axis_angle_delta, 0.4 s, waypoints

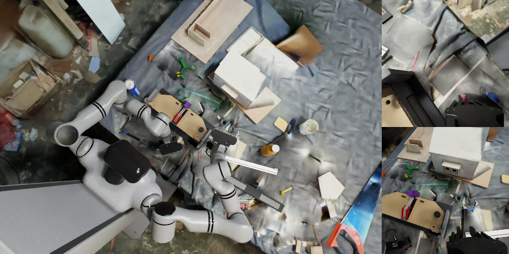R 346 -215 191, 34 18 -93, 31 -95 -7, 26. L 221 -29 31, -9 -12 -99, -81 58 0, 10. Camera 179 -200 1321, 14 11 -98, 63 -78 0

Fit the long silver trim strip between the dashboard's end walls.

right position: 0.0 0.0 0.1; rotation: 0.73 -0.16 -0.66 0.1; gripper: 2.7
left position: 0.3 -0.7 0.5; rotation: -0.02 -0.03 1.00 15.3; gripper: 0.0
